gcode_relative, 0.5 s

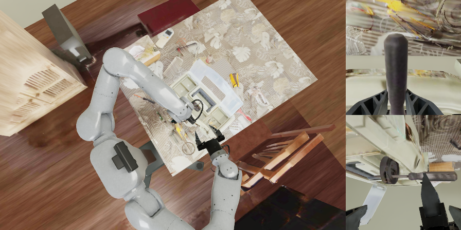R 403 -67 257, 14 87 -47, -99 16 -1, 77. L 391 52 202, 21 -2 -98, -15 99 -6, 15. Camera 216 -70 1213, 10 16 -98, 84 -55 0

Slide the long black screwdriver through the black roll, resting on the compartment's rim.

T1 G91 G1 X0.0 Y0.0 Z0.0 A0.0 B0.0 C0.0 S77.5
T2 G91 G1 X29.2 Y4.0 Z-5.5 A-0.2 B3.2 C0.2 S10.9
